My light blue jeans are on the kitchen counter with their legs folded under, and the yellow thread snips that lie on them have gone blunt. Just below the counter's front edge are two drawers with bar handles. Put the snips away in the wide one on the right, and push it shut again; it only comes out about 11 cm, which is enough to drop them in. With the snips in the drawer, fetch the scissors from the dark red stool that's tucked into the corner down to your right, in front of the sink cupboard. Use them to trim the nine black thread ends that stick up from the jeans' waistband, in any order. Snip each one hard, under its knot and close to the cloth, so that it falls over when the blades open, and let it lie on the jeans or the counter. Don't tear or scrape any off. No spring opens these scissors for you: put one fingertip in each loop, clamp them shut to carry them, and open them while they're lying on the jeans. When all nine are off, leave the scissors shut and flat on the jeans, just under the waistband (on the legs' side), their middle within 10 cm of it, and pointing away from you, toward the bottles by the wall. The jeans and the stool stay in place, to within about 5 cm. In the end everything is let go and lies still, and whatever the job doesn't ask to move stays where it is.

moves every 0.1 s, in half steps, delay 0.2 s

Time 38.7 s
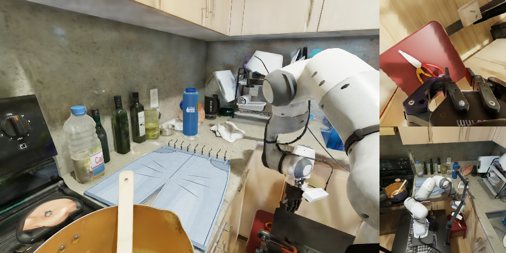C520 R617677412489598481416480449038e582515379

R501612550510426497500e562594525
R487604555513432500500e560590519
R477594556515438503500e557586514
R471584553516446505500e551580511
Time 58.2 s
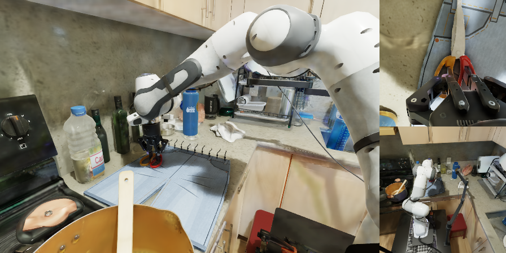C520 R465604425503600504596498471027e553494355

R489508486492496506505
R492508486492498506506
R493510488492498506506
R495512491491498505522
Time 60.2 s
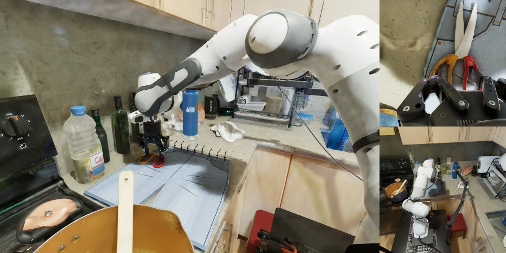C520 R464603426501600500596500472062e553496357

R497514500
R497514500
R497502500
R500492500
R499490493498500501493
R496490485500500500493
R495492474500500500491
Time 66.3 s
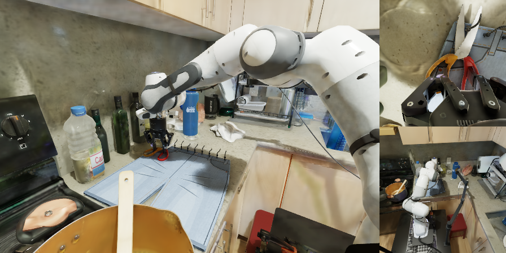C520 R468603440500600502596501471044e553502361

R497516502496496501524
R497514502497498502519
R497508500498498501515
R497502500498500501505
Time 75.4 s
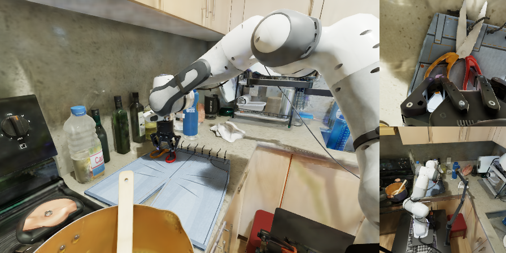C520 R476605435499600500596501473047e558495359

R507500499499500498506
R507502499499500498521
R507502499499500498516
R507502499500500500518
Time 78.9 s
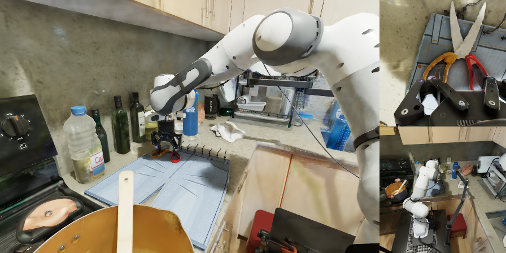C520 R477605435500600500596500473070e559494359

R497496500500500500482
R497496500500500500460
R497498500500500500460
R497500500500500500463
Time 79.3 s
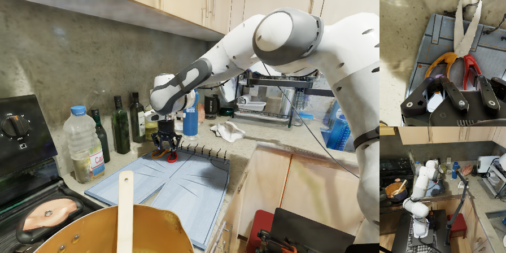C520 R477604435500600500596500473042e559494359

R497502500500500500473
R497500500500500500474
R497500500500500500474
R496492485
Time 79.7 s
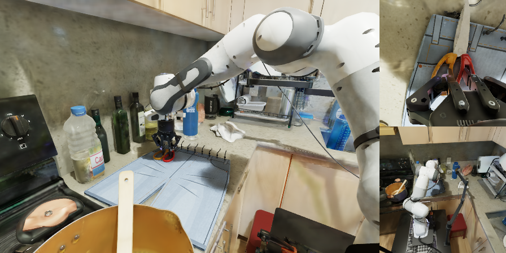C520 R477604435500600500596500473026e559494359

R496484472
R501484443
R510486419
R515488402
R522488394501506502490
R521496413501508502490
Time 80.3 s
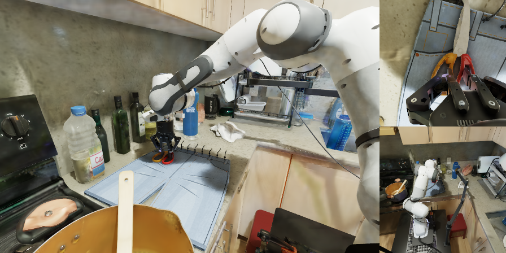C520 R477604428501600499597499476026e560490356

R518504435501508504490
R511506466501510504490
R505508484501510504490
R501508492501508504514
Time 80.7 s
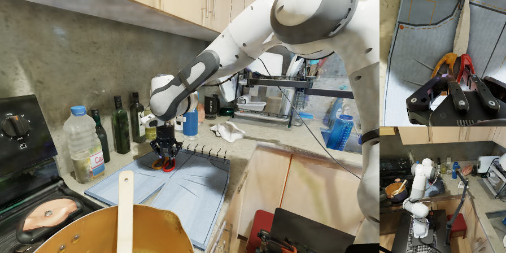C520 R480604416502600500597498476026e562484351

R501508494500508503512
R501508494500508503512
R498506497500508503505
R494504499501508504505
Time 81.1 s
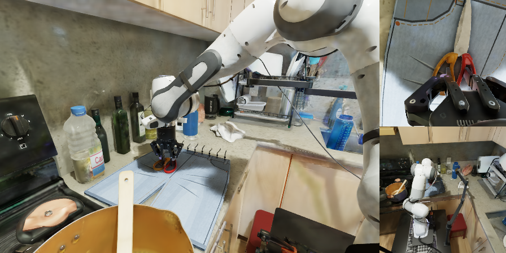C520 R480605414502600500597498476035e563483349

R494504499501508504505
R496506501500506503523
R498504501500504503518
R501504507498502501516
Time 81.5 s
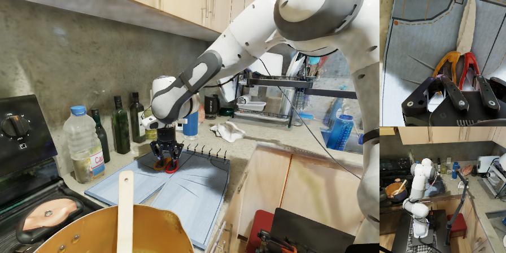C520 R480605414501600500597499474044e563483349

R501502514498502501506
R500500520
R501498524
R497498522
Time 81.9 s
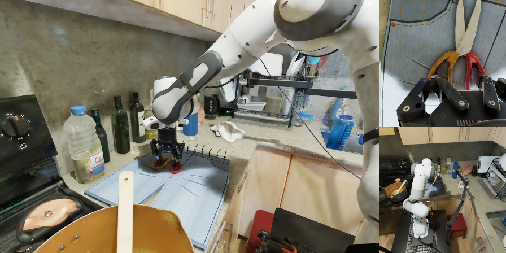C520 R481606414501600500596499473062e563483349

R494498518
R491498515
R489498511
R489498511
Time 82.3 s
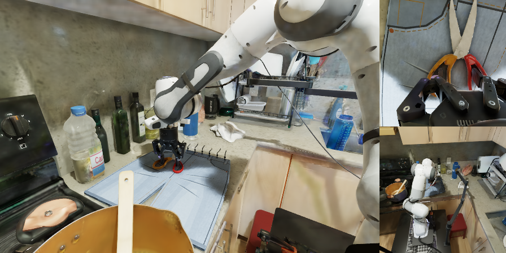C520 R482606416501600500596499471062e563483350

R489498511
R489500511
R491502507
R495504504
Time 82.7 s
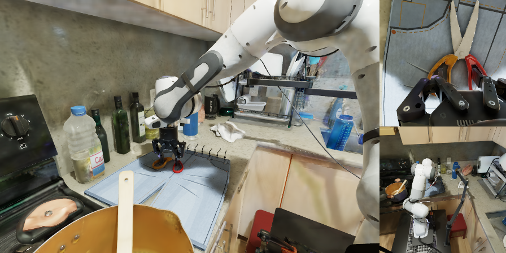C520 R482605417500600500596500471062e563483350

hold
hold
hold
hold
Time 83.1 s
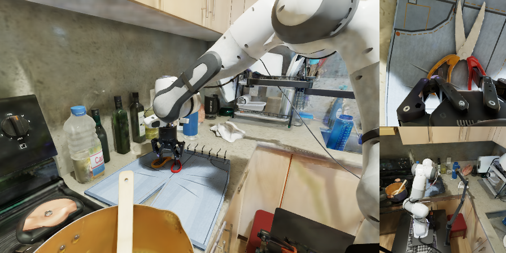C520 R481605418499600500596500472062e563484351

hold
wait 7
R500498510
R502498522
R505496536
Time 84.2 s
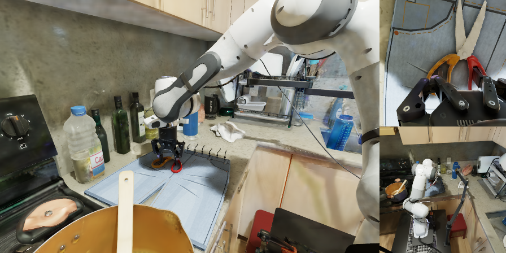C520 R481606417500600499596500472062e563484351

R511496553
R515498562
R518500565
R517500560
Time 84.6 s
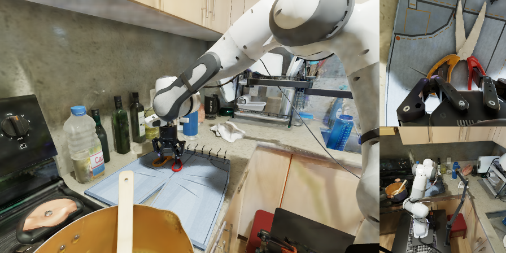C520 R482605421500600499596499472062e562485352

R514500557
R511500547
R511498540
R509496528
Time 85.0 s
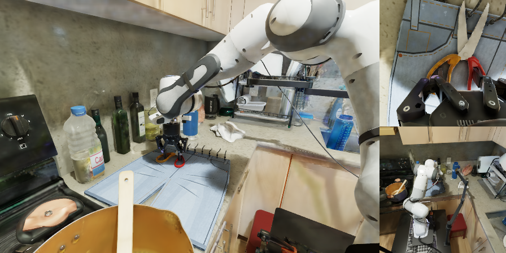C520 R484605428500600499596500472062e563487355

R506494521
R505494513503500500460
R506494511503500500460
R506496511503500500460
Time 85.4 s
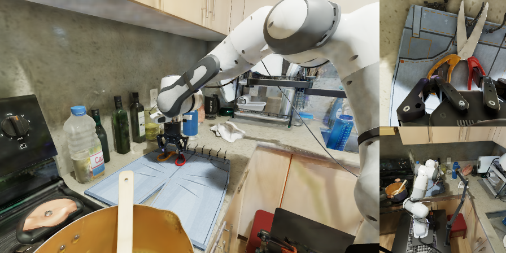C520 R484605430500600499596500473060e563489356

R505498509503500500460
R505500509503500500460
R505500509503500500460
R505502509503500500512
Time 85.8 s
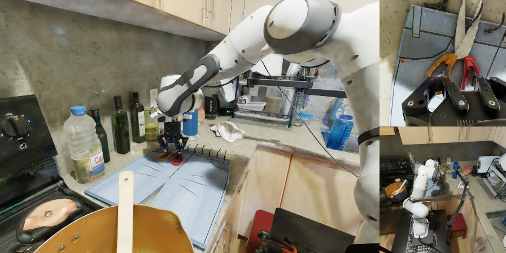C520 R484605430500600499596500473042e563488356

R505504509503500500512
R505504509503500500526
R502506509503500500520
R501504507501500502515
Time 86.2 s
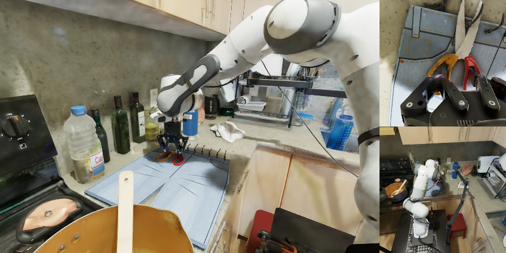C520 R485605430500600499596499472052e563489356

R498504507501500502505
R498500507
R496498505
R496496505
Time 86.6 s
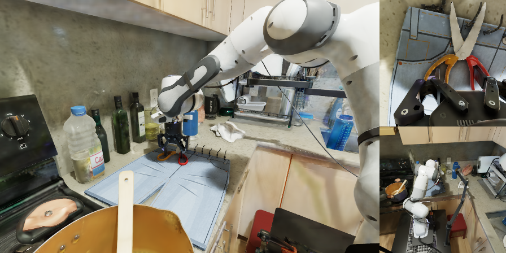C520 R485605431501600499596499472072e563489356

R496496505
R496496505
R496496505
R496496505
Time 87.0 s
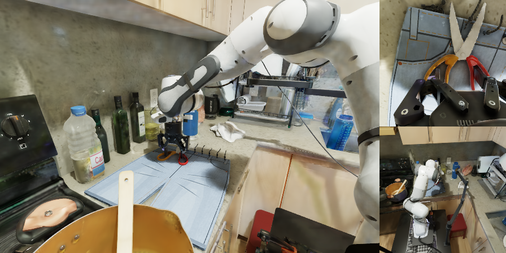C520 R485605431501600499596499472072e563489356

R496496505
R495496504
R497498502
hold
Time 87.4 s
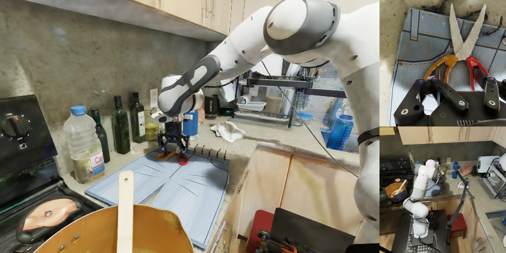C520 R485605431500600499596499472072e563489356

hold
hold
hold
R498500494500500500484
R497498490500500500484
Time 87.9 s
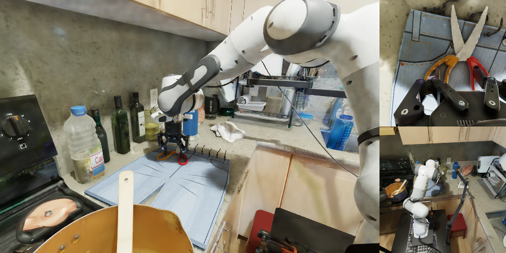C520 R485605432500600499596500472072e563489356

R497498490500500500471
R500498490502500499481
R502498493502500499460
R505498494502500499460
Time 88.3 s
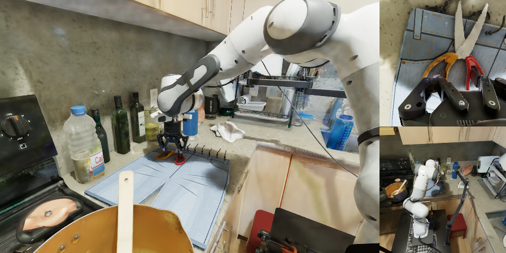C520 R484605431499600499596500473051e563489356

R505498494502500499463
R505500494502500499473
R505500494502500499474
R507498492500500497474
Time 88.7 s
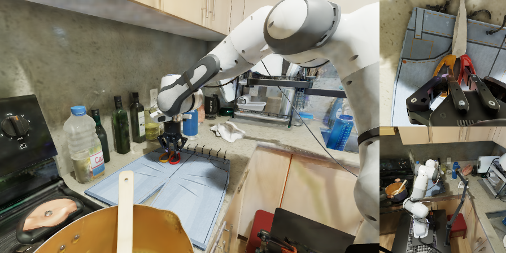C520 R484604431499600499596501473026e563489356

R505490481500502497474
R502482470
R507482444
R514484423
